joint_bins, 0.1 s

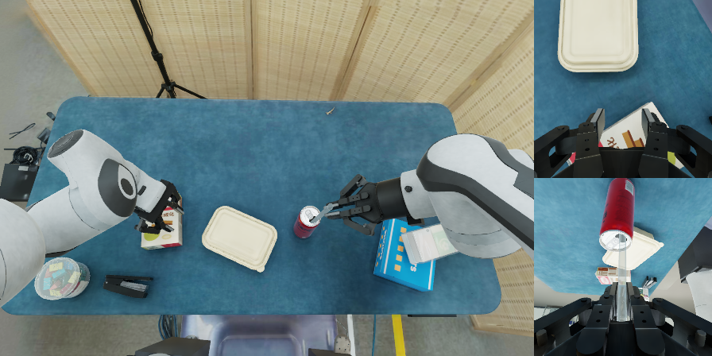R joints 26 -14 -30 -146 47 118 5, 406 -126 246, -5 74 -67, -99 -13 -7, 9. L joints -1 -1 11 -149 -25 136 94, 390 265 108, -11 -32 -94, -94 33 0, 41. Camera 209 17 840, 40 1 -92, 9 -100 2

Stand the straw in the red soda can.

128 130 128 128 129 129 126 1 128 128 128 128 128 128 128 125
